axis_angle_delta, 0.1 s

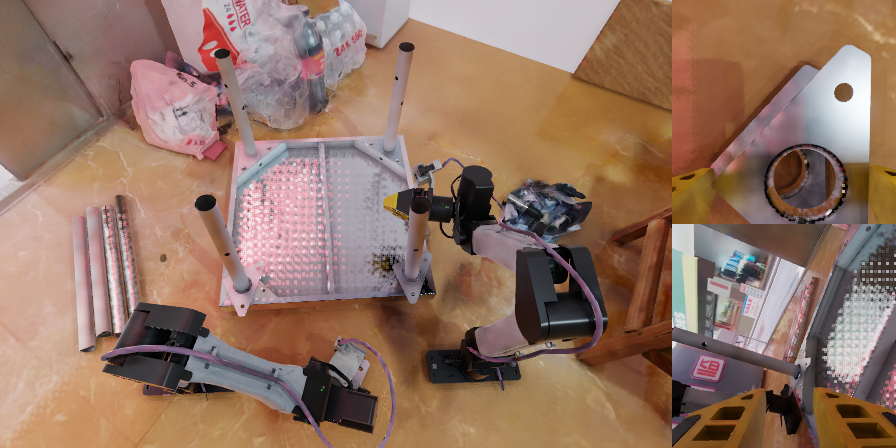R 311 -134 215, 21 97 -8, 36 -16 -92, 27. L -27 -10 42, 30 -23 -92, -53 -85 4, 82. Camera -145 4 900, 51 -2 -86, -4 -100 0

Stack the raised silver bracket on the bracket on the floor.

left position: 0.4 1.7 -0.8; rotation: 0.97 -0.21 0.13 3.9; gripper: 4.1
